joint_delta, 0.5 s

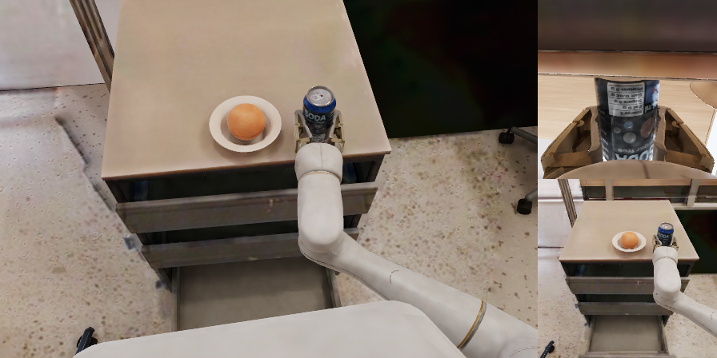R joints -43 52 89 89 -150 56 -83, 710 -193 61, 99 -16 4, 16 99 0, 63. Camera 135 -2 760, 53 -8 -84, -15 -99 0

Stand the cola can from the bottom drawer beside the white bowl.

R505503489506488505513459
